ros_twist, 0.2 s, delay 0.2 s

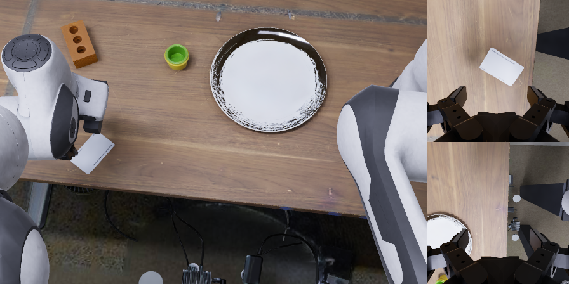R 332 -240 310, 0 1 -100, -100 0 0, 85. L 380 309 105, 3 3 -100, -100 0 -3, 85. Camera 13 0 1109, 35 3 -94, 10 -100 0

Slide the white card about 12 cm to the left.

finished: true
